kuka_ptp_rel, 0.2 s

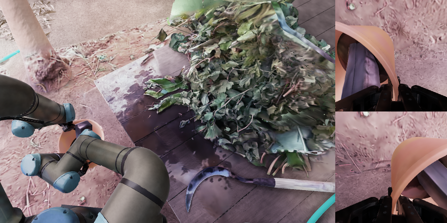R joints 156 -29 68 -120 -115 127, 285 369 -130, 33 -31 -89, 83 54 12, 7. L joints 109 -48 118 -151 -117 76, 449 472 -130, 2 -46 -89, 81 52 -26, 7. Camera 12 14 949, 47 1 -88, 8 -100 3

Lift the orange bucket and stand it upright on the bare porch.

R: PTP_REL {A1 -0.40, A2 -2.76, A3 3.76, A4 -3.51, A5 -0.91, A6 -6.46}
R: GRIP(0.3)
L: PTP_REL {A1 1.37, A2 -2.59, A3 2.10, A4 -1.83, A5 -0.63, A6 -5.04}
L: GRIP(0.0)
